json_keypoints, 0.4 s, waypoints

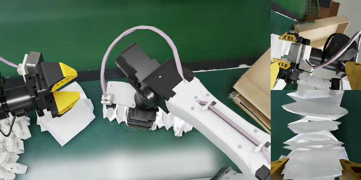R 226 -11 112, 3 24 -97, 98 -21 -2, 57. L 258 128 233, 27 -94 -19, 21 -13 97, 85. Camera 59 9 804, 30 -3 -95, -9 -100 0
{"right": {"points": [221.7, -39.2, 228.2, 187.9, -2.6, 112.4, 263.5, -18.8, 111.0]}, "left": {"points": [226.0, 241.4, 255.5, 269.5, 121.1, 283.5, 247.1, 135.0, 182.1]}}

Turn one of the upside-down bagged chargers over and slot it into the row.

{"right": {"points": [221.3, -39.2, 213.1, 192.5, -2.1, 97.1, 261.9, -18.0, 96.6]}, "left": {"points": [226.1, 241.3, 255.5, 269.7, 120.9, 283.9, 247.0, 135.1, 181.4]}}
